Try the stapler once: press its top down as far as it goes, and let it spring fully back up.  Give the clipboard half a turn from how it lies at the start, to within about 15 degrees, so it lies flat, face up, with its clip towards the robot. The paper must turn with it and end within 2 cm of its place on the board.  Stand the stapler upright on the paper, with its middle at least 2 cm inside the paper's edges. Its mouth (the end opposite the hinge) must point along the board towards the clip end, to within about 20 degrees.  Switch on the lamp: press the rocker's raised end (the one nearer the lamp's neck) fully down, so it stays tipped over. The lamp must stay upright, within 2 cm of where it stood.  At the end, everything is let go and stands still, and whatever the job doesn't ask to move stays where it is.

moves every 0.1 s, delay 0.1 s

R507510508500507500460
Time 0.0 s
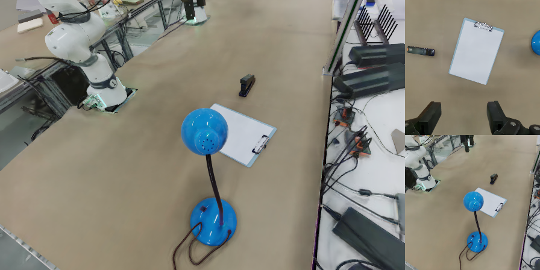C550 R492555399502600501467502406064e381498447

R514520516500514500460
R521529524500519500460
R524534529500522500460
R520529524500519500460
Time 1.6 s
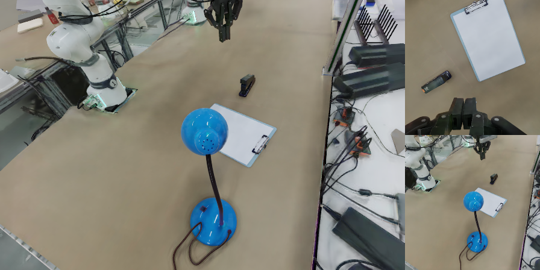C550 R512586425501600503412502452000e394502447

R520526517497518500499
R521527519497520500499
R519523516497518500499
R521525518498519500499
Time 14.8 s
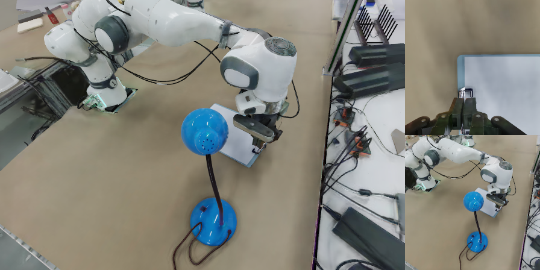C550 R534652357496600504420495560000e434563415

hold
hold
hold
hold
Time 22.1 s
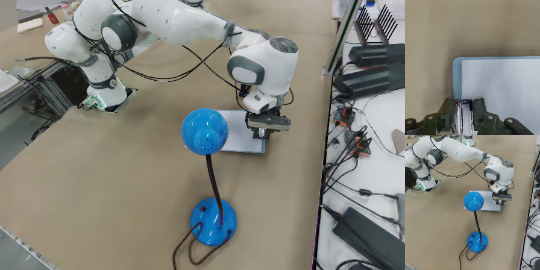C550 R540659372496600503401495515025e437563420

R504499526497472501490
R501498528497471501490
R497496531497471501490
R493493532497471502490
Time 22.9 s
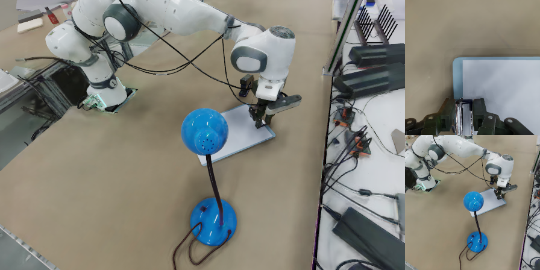C550 R545660389497600500409497459025e438556427

R475492532497471501490
R472492531497471502490
R469491530497470502490
R468491529497470501490
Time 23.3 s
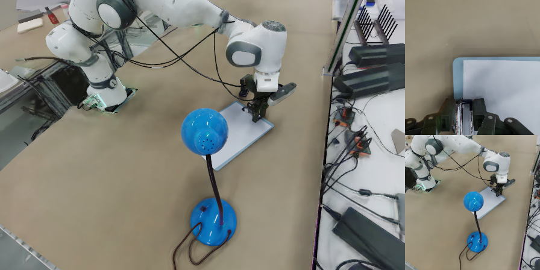C550 R542661399497600499424497435025e435547429

R466491528497470501490
R464491526497471500490
R461491524497471500490
R459491522497471500490
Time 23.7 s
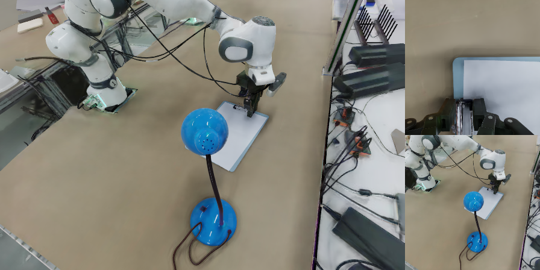C550 R536661408497600498447497415025e432539431

R457490519498471500490
R456489517498471500490
R455489514498471500490
R454489512498470500490
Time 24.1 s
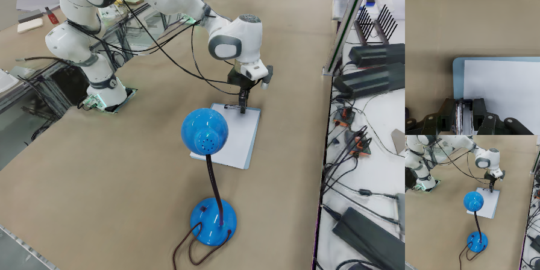C550 R528660415498600497473497404025e427531432

R453489510498470499490
R452489509498471499490
R451489506498471499490
R451489504497471499490
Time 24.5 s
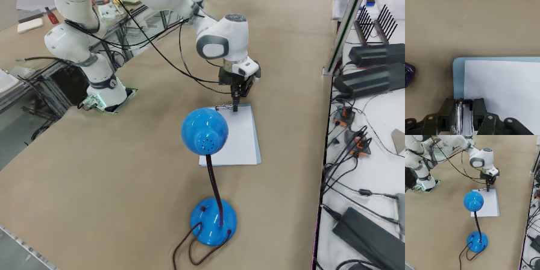C550 R518660418499600497503497400025e421524431

R452489501497471499490
R452489499497471499490
R452489496498471499490
R453490494498471499490
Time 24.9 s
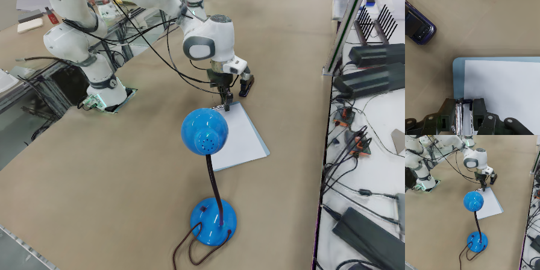C550 R507660419501600498532498405025e414518430

R454490491497471499490
R455490489497472498490
R465490492497479498490
R468490491497481499490
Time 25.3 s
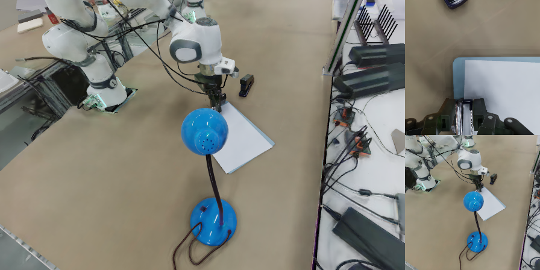C550 R497660417502600499557498418025e408514429

R472490491497483499490
R474490491497483499490
R477491493497487498490
R479491493497489499490
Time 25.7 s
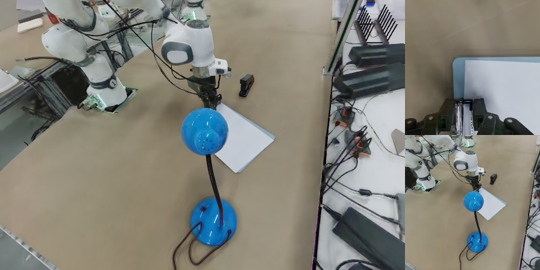C550 R491659414502600499570498429025e404511428

R481491494497490499490
R482491494497490499490
R483491493497490499490
R482491493497491499490
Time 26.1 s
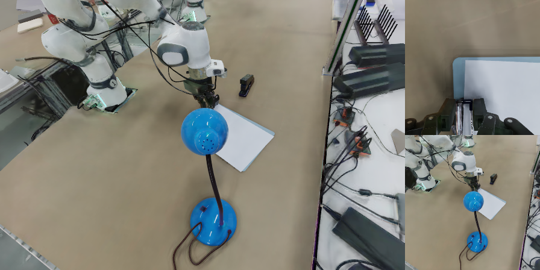C550 R488659413503600499577498436025e402510428

R483491493497492499490
R485491495497494498490
R488491497497496498490
R490491499497498499490
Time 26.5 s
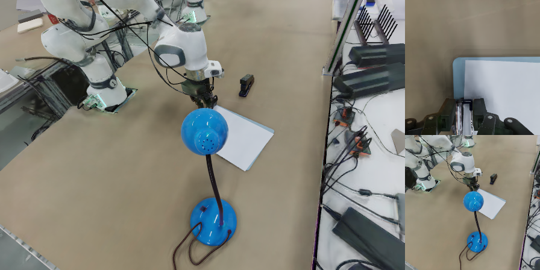C550 R486659411503600500581497441025e401510427

R490490499497498499490
R491490499497499499490
R491491499497499499490
R491491498
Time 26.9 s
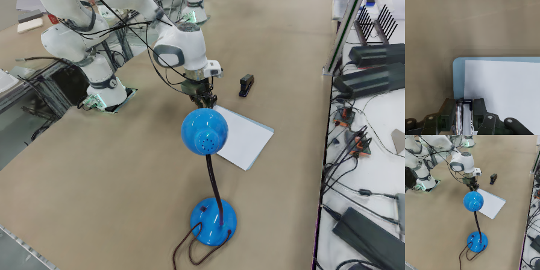C550 R486659411504600499581497442025e400509428

R493493498
R496495498
R499498498
hold
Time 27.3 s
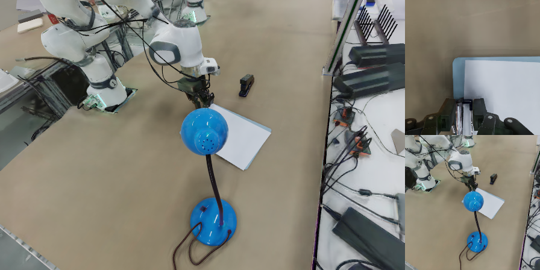C550 R483657411504600497582495443025e398507430

R503502500
R503503500
R503503501
R503503501
R503503501
R503503501
R503503501
R503503501
R503503501
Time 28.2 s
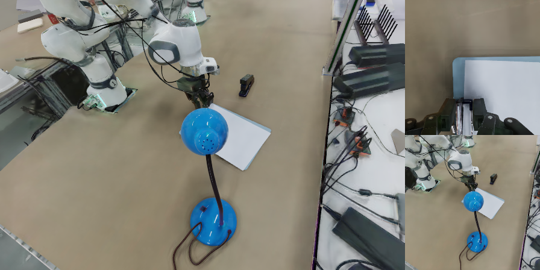C550 R483656411504600496582494443025e397507430

R503503501
R503507501
R503510500
R502512500
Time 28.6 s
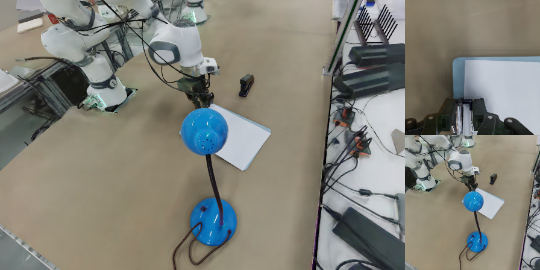C550 R483657411504600497581494442025e398507430

R502512500
R501512499
R502510499
R502509499
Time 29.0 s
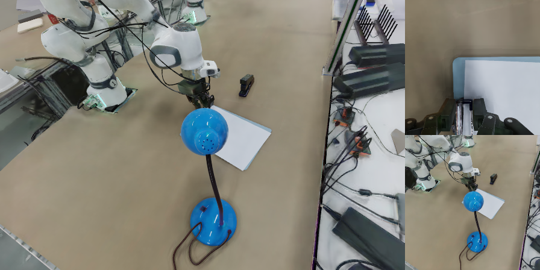C550 R483660411504600497581495442025e399509428

R502508499
R502506499
R502504499
R502503499
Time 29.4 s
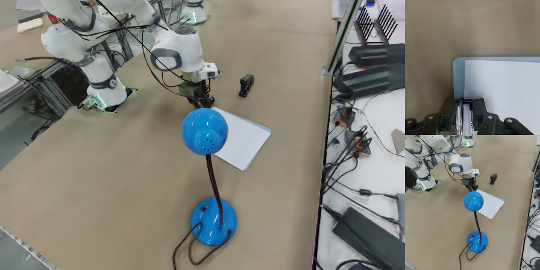C550 R483662411504600497581495442025e400510427

R502502498
R501501499
hold
hold
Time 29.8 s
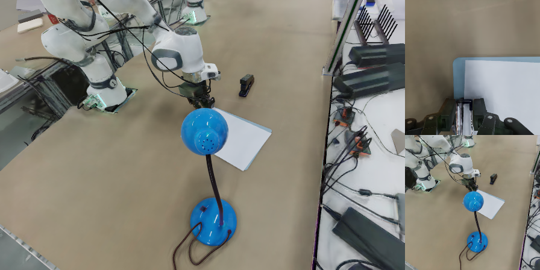C550 R484662411504600497581495442025e401510427

hold
R501499499500499500539
R501497499500499500539
R502490500500499500539
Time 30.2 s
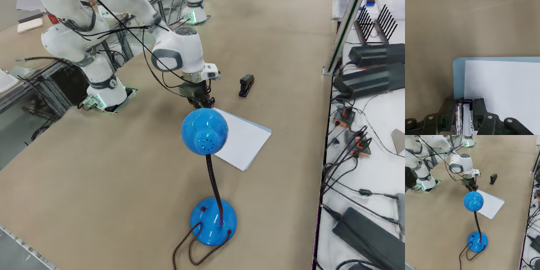C550 R484662411504600497581495442028e401510427

R501483501500499500531
R506466508501499501522
R509449515501499502513
R519439525502497504500
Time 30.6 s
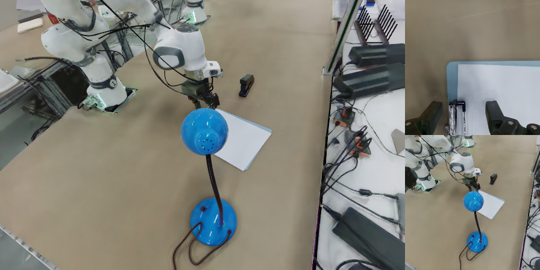C550 R488659411506600497581494442062e401510428

R526436532501495504500
R527446534502494504500
R526459535503495504500
R524469534504495504500
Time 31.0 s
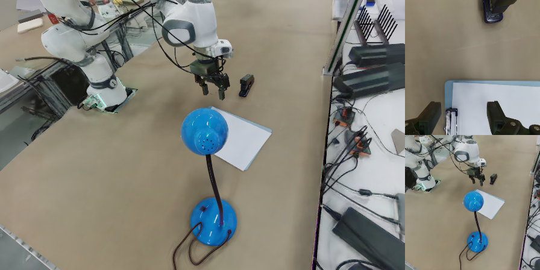C550 R498643419504600496584494445064e399507434

R515480525504497504500
R518486527505498504500
R522490530505498504500
R529492535506498504500
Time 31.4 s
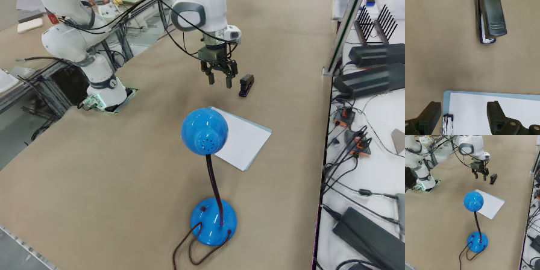C550 R506636425503600495586495449064e400507436

R523495530505499504500
R526497530505499503500
R528498530504499503500
R532498532503498503500
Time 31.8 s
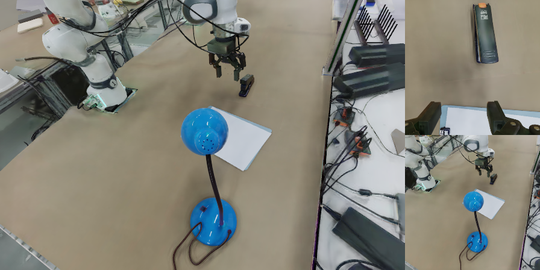C550 R514633433502600498587497451064e406510435

R525499525502498503500
R527501525502498503500
R527502524501498503500
R527502523501498503500
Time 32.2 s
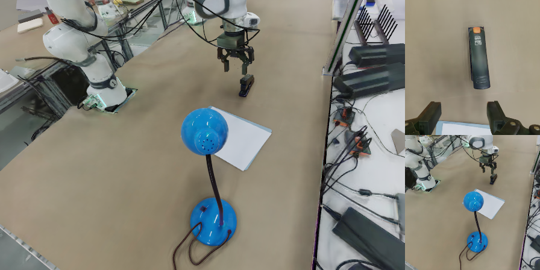C550 R523633441502600499588498452064e412514435

R526502523501499503500
R522502520
R518502516501499502500
R514501512
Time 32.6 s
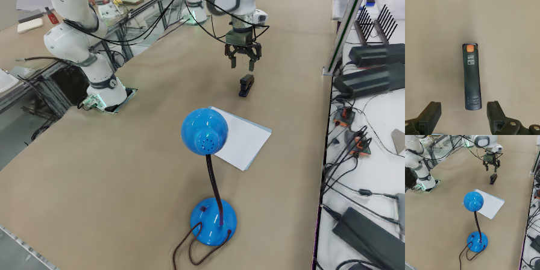C550 R531633448502600500589498453064e418519436

R510500509
R507499508
R506499508
R505499508
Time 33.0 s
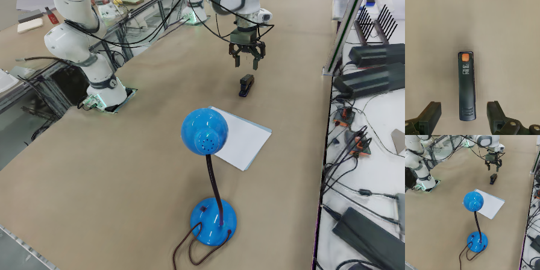C550 R535634451502600500589498454064e422523436

R505499508
R504499507
R501499505
R499499504
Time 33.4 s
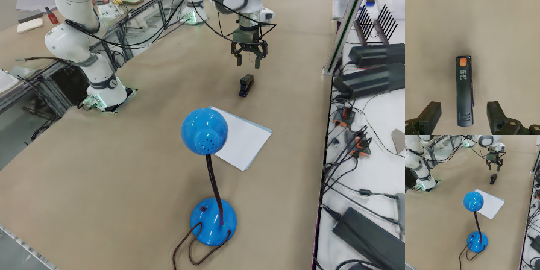C550 R537634452502600500589498454064e423524437

R497499503
R497498502
R496498502
R497498502
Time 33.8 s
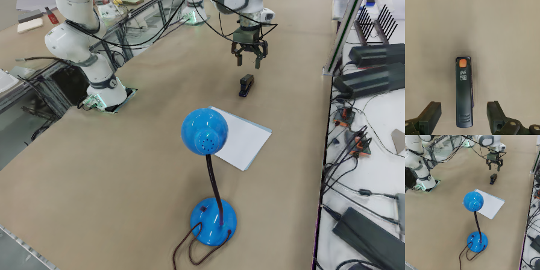C550 R538634452501600500589499454064e424525437

R498499503
R499499503
R500500503
R500500502
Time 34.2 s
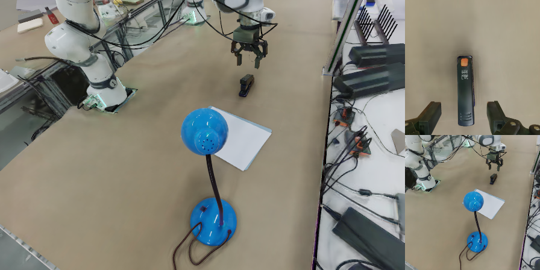C550 R537634453500600499589500454064e424525437

hold
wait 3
R500512503501498500500
R501525505500496500500
R503538508500496500500
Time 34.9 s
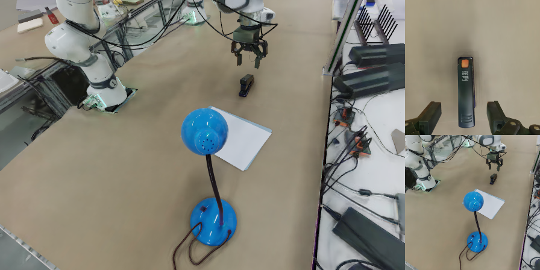C550 R537635453499600500589501454064e425526437

R506546510500496499500
R508547510500497499500
R508535506499498498500
R509527503498499498500
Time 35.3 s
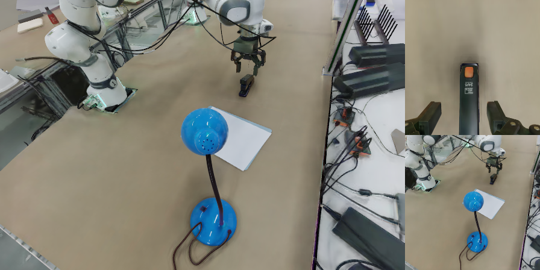C550 R537647457498600502590503457064e428531436

R509521501498499498500
R508518501498500498500
R508516500498500497500
R507515499497500497500
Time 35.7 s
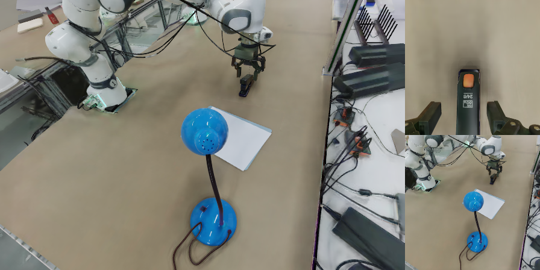C550 R537654458497600502591504458064e431535437

R506513498497500497500
R505512498497500498500
R505511498498500498500
R505511498498500498500
